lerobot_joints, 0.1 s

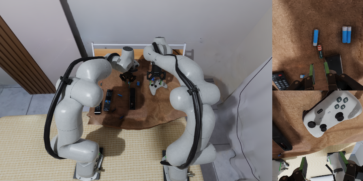R joints 7 25 8 -92 3 88 13, 511 -150 150, -50 -2 -87, 5 -100 0, 75. L joints -9 27 -15 -103 5 121 -18, 562 69 66, -15 2 -99, -11 -99 0, 26. Camera -121 -5 1112, 51 0 -86, 4 -100 2
{"right_j1.pos": 7.4, "right_j2.pos": 25.3, "right_j3.pos": 7.8, "right_j4.pos": -92.1, "right_j5.pos": 3.0, "right_j6.pos": 87.9, "right_j7.pos": 13.3, "right_grip.pos": 85, "left_j1.pos": -8.8, "left_j2.pos": 26.9, "left_j3.pos": -14.7, "left_j4.pos": -103.4, "left_j5.pos": 4.9, "left_j6.pos": 121.2, "left_j7.pos": -17.6, "left_grip.pos": 29}

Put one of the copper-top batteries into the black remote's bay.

{"right_j1.pos": 7.3, "right_j2.pos": 25.2, "right_j3.pos": 7.8, "right_j4.pos": -92.3, "right_j5.pos": 3.2, "right_j6.pos": 87.9, "right_j7.pos": 13.4, "right_grip.pos": 85, "left_j1.pos": -9.3, "left_j2.pos": 28.6, "left_j3.pos": -14.5, "left_j4.pos": -101.4, "left_j5.pos": 5.4, "left_j6.pos": 120.5, "left_j7.pos": -18.2, "left_grip.pos": 29}
